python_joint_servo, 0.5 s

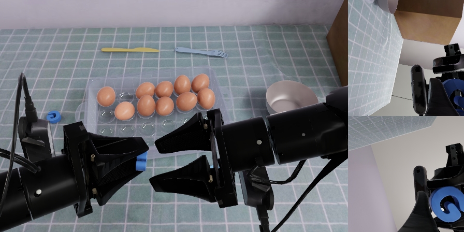R joints 33 87 -55 89 57 81, 216 65 227, -6 95 -31, -96 3 28, 58. L joints -14 53 -33 -83 45 6, 227 102 229, 48 -84 -25, 21 -17 96, 31. Camera 48 48 543, 61 1 -79, 0 -100 -2
right.servo_j([0.583, 1.525, -0.967, 1.554, 0.992, 1.418])
right.gripper.move(0.058)
left.servo_j([-0.240, 0.928, -0.578, -1.443, 0.790, 0.099])
left.gripper.move(0.031)

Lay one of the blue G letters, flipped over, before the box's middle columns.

right.servo_j([0.621, 1.555, -0.994, 1.586, 0.952, 1.400])
right.gripper.move(0.057)
left.servo_j([-0.230, 0.927, -0.567, -1.455, 0.823, 0.113])
left.gripper.move(0.026)
